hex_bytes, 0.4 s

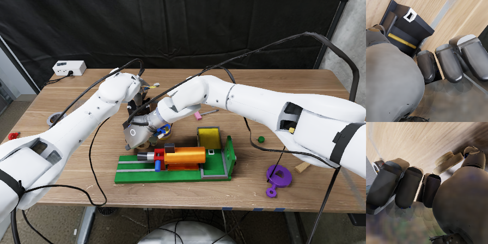R -157 612 452, -5 84 54, 99 -1 11, 59, tips -64 -131 229, -61 -202 229, -27 -140 130, -8 -146 122, 9 -152 116. L -204 610 643, -42 90 -3, -7 1 100, 66, tips -68 135 220, -70 215 219, -28 152 127, -8 158 118, 9 162 111. Camera 642, -1 74 67, 100 2 0

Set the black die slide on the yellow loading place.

7D07FE7E68008008005ED80080080080080080080080080080080080080080080080080080080080080068D800800800800800800800800800800800800800800800
